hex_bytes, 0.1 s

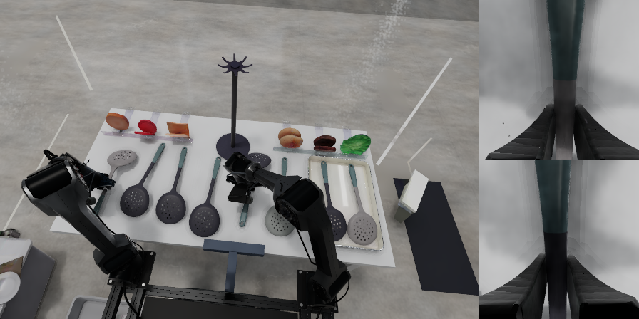R 62 884 438, 26 96 9, -94 23 25, 14. L -477 884 441, 13 98 18, -98 9 20, 14. Camera 913, 2 84 54, 100 -3 0

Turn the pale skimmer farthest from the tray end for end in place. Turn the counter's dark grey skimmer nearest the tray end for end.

8037FA802800800800FFF800800800800800800FFF
